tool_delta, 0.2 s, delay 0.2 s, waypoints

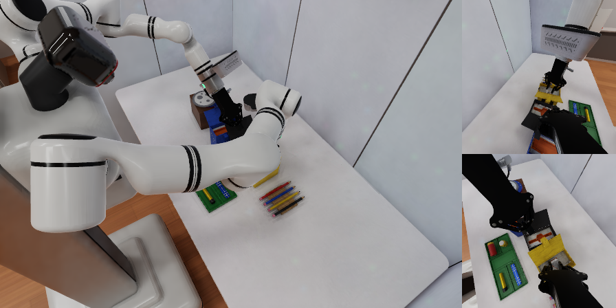R 100 740 551, -2 97 25, 100 0 9, 21. L 27 686 630, 51 74 -44, -65 0 -76, 0. Camera 847, 0 80 61, 100 0 0

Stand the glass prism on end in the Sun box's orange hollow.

R497500508500499501479 L500500501500499500500
